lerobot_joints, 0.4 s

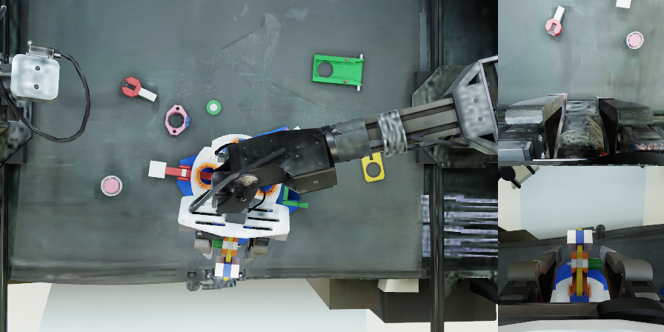R joints 13 21 -12 36 70 100, -239 -5 189, -58 7 -81, 11 99 1, 50. L joints -3 -38 32 0 89 -3, -8 291 247, 0 -12 -99, -100 1 0, 28. Camera -122 0 852, 3 -6 -100, 0 -100 6
{"right_j1.pos": 12.6, "right_j2.pos": 20.6, "right_j3.pos": -11.6, "right_j4.pos": 36.4, "right_j5.pos": 69.6, "right_j6.pos": 100.4, "right_grip.pos": 79, "left_j1.pos": -2.7, "left_j2.pos": -37.7, "left_j3.pos": 31.9, "left_j4.pos": -0.2, "left_j5.pos": 88.8, "left_j6.pos": -3.1, "left_grip.pos": 45}

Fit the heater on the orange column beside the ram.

{"right_j1.pos": 10.0, "right_j2.pos": 15.4, "right_j3.pos": -11.4, "right_j4.pos": 34.4, "right_j5.pos": 75.0, "right_j6.pos": 95.6, "right_grip.pos": 81, "left_j1.pos": -2.1, "left_j2.pos": -28.3, "left_j3.pos": 29.2, "left_j4.pos": 1.2, "left_j5.pos": 87.6, "left_j6.pos": 0.4, "left_grip.pos": 46}
